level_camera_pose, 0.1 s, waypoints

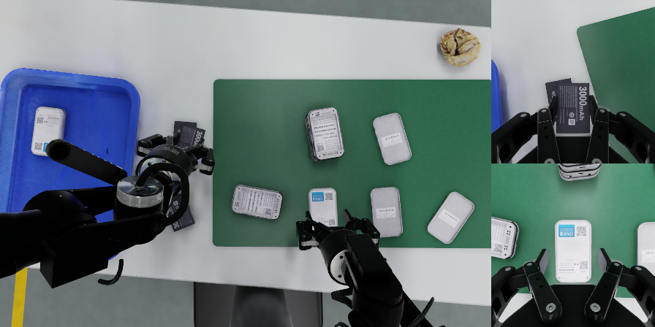R 159 662 -98, -1 94 35, 100 0 4, 74. L -119 642 52, 11 91 41, 96 1 -27, 47. Camera 695, -1 100 1, 100 1 0
R540665226499594535600500504074 L470661263511591541596501473047

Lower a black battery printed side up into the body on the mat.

R540665226498594534600500504074 L477660256521591535584502445040
